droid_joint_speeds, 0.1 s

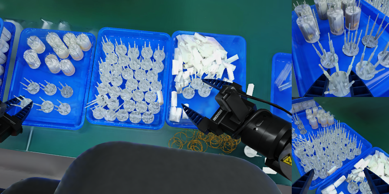R joints 4 -67 27 -126 99 -20 49, 313 -114 202, 47 73 -50, 84 -54 0, 82. L joints 24 28 19 -79 -69 -50 15, 261 390 43, 77 -36 -53, -43 -90 -1, 29. Camera 128 -7 931, 22 3 -98, 13 -99 0

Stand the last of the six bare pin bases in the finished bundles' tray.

[0.00, 0.00, 0.00, 0.00, 0.00, 0.00, 0.00, 0.20, -0.14, -0.05, 0.01, 0.28, 0.04, -0.06, 0.20, 0.88]
